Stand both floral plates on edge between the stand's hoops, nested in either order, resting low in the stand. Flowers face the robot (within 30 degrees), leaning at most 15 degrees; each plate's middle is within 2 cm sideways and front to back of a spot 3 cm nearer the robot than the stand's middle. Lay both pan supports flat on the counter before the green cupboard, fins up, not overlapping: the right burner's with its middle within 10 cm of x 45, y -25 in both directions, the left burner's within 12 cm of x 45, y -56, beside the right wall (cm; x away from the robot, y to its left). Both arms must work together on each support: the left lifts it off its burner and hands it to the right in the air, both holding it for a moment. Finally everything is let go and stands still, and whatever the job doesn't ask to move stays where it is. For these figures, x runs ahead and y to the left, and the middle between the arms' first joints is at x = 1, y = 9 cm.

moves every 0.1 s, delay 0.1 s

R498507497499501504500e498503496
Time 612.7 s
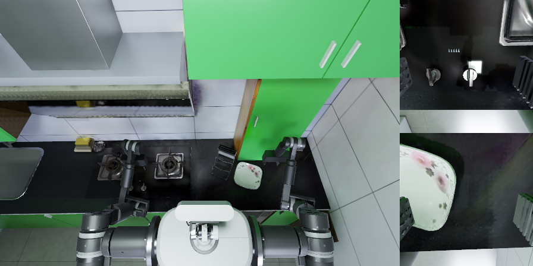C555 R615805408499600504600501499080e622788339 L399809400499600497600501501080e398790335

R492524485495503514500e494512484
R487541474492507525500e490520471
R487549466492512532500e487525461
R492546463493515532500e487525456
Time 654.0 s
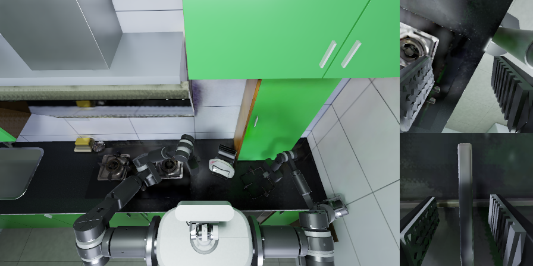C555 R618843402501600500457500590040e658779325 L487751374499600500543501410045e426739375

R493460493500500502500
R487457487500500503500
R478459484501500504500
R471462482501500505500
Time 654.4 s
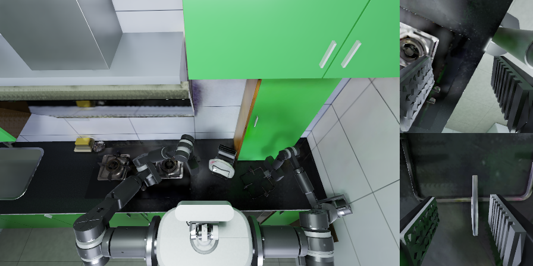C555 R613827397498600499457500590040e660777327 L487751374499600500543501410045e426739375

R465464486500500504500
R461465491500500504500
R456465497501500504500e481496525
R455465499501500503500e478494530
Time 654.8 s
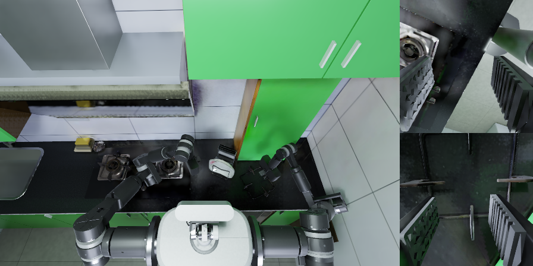C555 R599813391492600499459498591040e655777332 L487751374499600500543501410045e426739375

R455465503
R454465505
R452466507
R451467507
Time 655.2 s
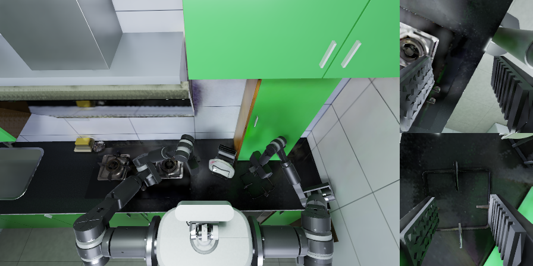C555 R581799391490599499459497591040e643774345 L487751374499600500543501410045e426739375

R451467507e461483535
R452466507502498500500e461478534
R454466506502498498500
R452467504501499497500
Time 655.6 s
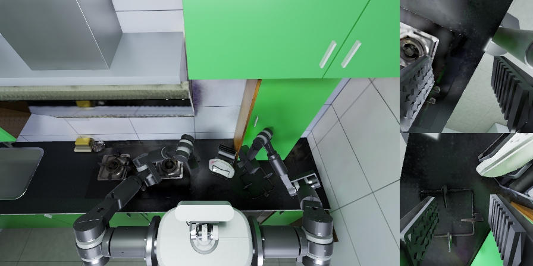C555 R562786393491600499458497591040e626768358 L487751374499600500543501410045e426739375

R451466502501499496500
R451466501501499496500
R457469499501499497500
R462473498500498497500
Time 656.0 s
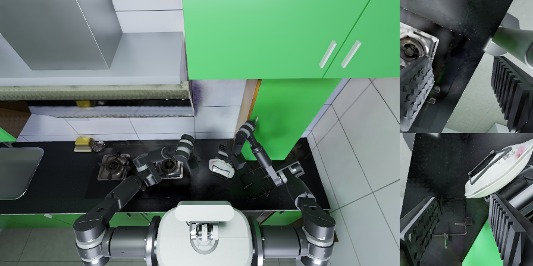C555 R544774394497600500458499591040e606759367 L487751374499600500543501410045e426739375

R474482498500499497500
R484488498
R493494499
R497498500
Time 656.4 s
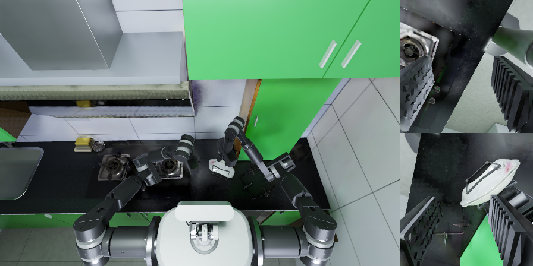C555 R534767393500600500457500590040e595752370 L487751374499600500543501410045e426739375

hold
Re503496502
Re503496502
L498504503499498499500e496504499
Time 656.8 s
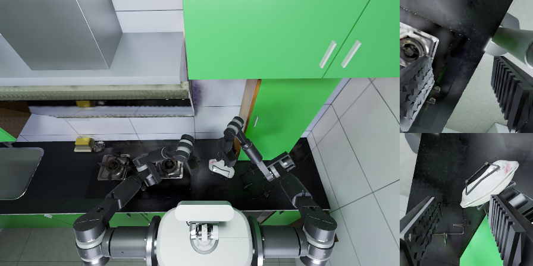C555 R534767393500600500457500590040e594752371 L487751374499600500543501410045e425740375

L492515511495494496500e482516497
L481531522490489492500e463532493
L467547533487483489500e445546485
L450563542487478488500e430555475
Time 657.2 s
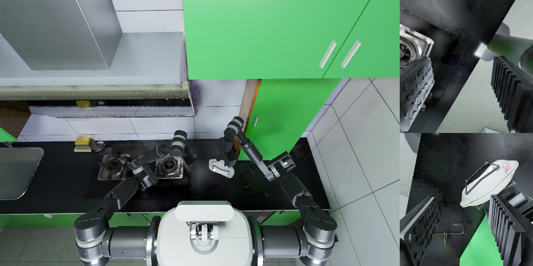C555 R534767393500600500457500590040e595751371 L483759381509599492552488415045e415748372

L430576547488473489500e418558462
L407586547491469491500e411555448
L383590542495468495500e406547436
L360589533499469500500e406534427
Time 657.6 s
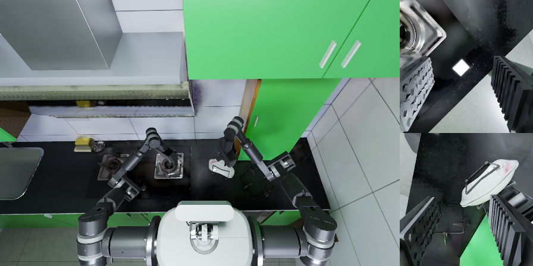C555 R534767393500600500457500590040e595751371 L453789400531594488576468443045e385768357

L409553514500482502500e444516454
L400546505502483506500e448507452
L365548508507480509500e436501438
L400533499503486509500e455498456
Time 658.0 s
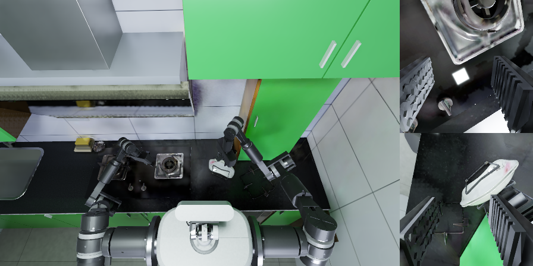C555 R534767393500600500457500590040e595751371 L407813408530595502590472467045e358776334

L404522493504489510500e460491460
L381516495508488513500e454485452
L374510488506489516500e454479453
L406500488505493513500e467480466
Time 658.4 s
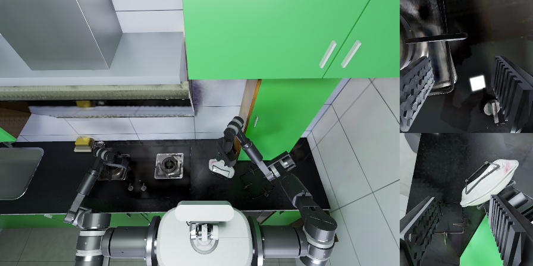C555 R534767393500600500457500590040e595751371 L362822407513598515598490483045e339773315

L444497492503496508500e481487480
L477499495501499504500e492495492
L495499499
hold
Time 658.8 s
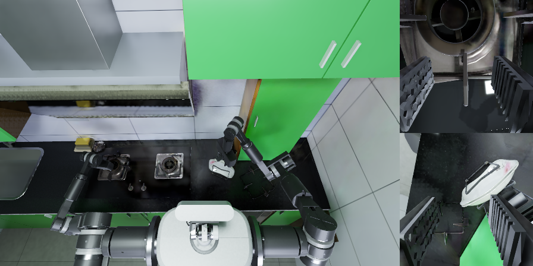C555 R534767393500600500457500590040e595751371 L341822404501598519599501487045e331768307

hold
hold
L500502497498499500491
L500504494496499500491
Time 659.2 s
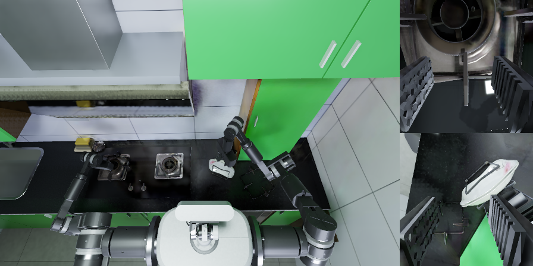C555 R534767393500600500457500590040e595751371 L341822404501598518599501487043e331768307

L499507491494499501500
L499508489493499501500
L500508489493499501500
L500505492494499500500
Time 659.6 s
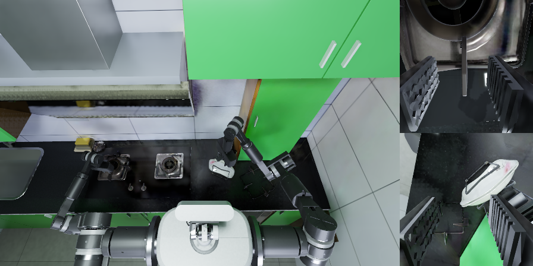C555 R534767393500600500457500590040e595751371 L341824400500600510599501489038e331767309

L500507494495499500500
L499510494496499501500
L500512493496499501500
L500509494497499500500
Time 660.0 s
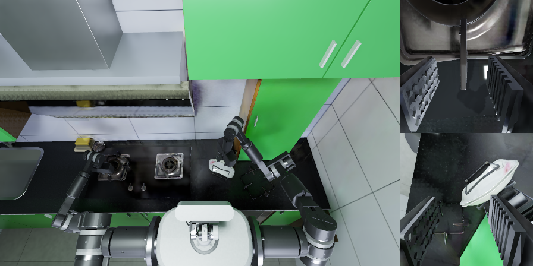C555 R534767393500600500457500590040e595751371 L341828397499600503600501490038e332767310

L500510497
L500513499
L501515499
L501511499
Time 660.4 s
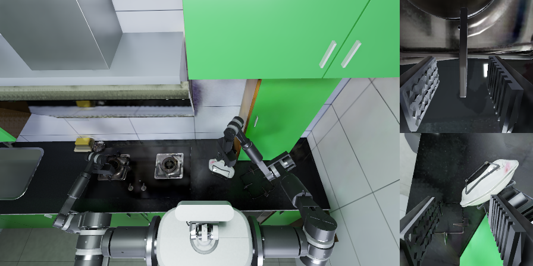C555 R534767393500600500457500590040e595751371 L341832396499600501600501491038e333768310

L500511499
L500513500
L500514499
L501511499
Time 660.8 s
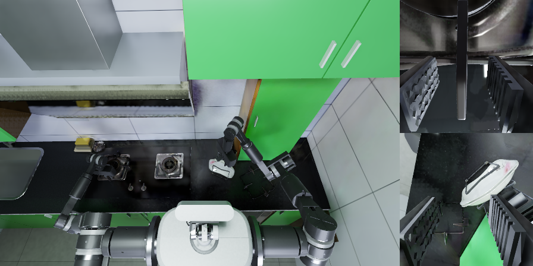C555 R534767393500600500457500590040e595751371 L341837396499600501600501491038e334770310

L501509499
L500505500499500500463
L500502500499500500463
L500500500500500500479
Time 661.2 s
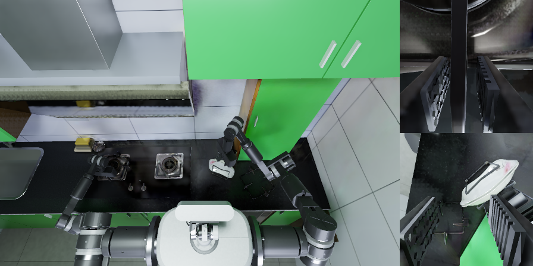C555 R534767393500600500457500590040e595751371 L341840395499600500600501491013e335771310

hold
hold
hold
L500497500
L500494501
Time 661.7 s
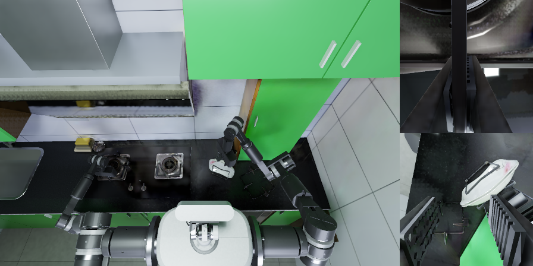C555 R534767393500600500457500590040e595751371 L341840395499600500600501491005e335771310

L500488501
L499483501
L502476503
L506471504500501501496
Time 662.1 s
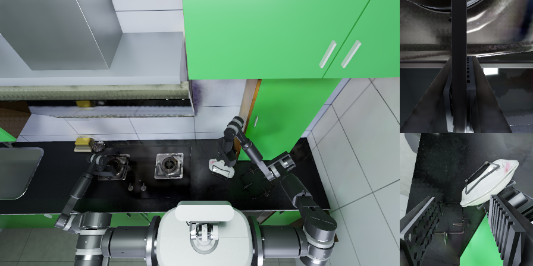C555 R534767393500600500457500590040e595751371 L341836395500600499600500491005e334769311

L514466506500503501496
L521464506501504500496
L530465507501505500496
L535466507501506501496
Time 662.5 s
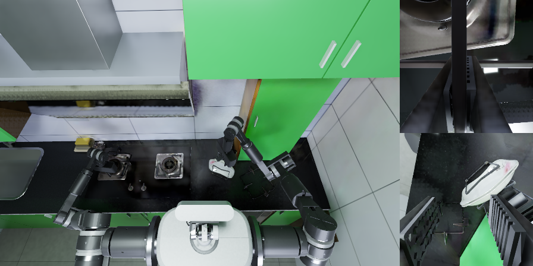C555 R534767393500600500457500590040e595751371 L348822396498600498599501488005e333767315

L541467509501506501496
L545468509501507501496e518502528
L547467510501507501496e521502531
L548467510501507500496
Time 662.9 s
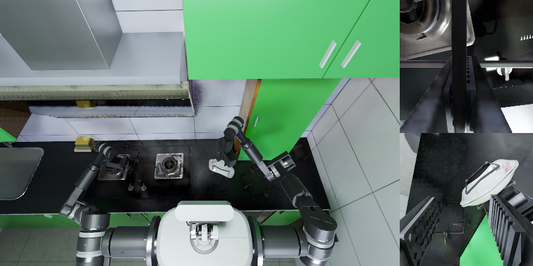C555 R534767393500600500457500590040e595751371 L364809398496600498598504480005e338766325

L547467509501507500496
L546468509501507500496
L543470508501506500496
L539472508500506501496
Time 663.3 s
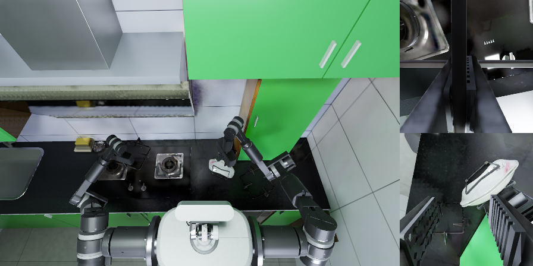C555 R534767393500600500457500590040e595751371 L382797401495600498596505471005e347765338

L532478507500505500496
L526482506501504500496
L517488503
L511492502
